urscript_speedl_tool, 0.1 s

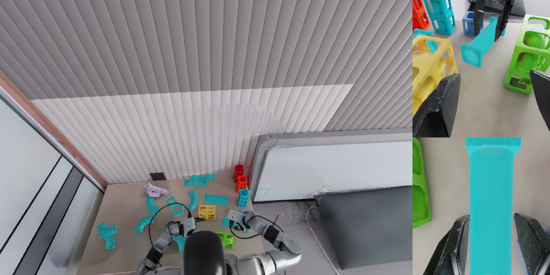R 122 1016 281, -41 90 14, 31 -1 95, 39. L -40 957 250, 94 31 16, 17 0 -99, 59. Camera 1051, -2 75 66, 100 3 0

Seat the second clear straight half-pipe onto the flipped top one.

speedl(in_tool([0.004, -0.004, -0.011, 0.04, 0.05, 0.01]), a=5) # right
rq_move(86) # right
speedl(in_tool([0.000, 0.000, 0.000, 0.00, 0.00, 0.00]), a=5) # left
rq_move(68) # left
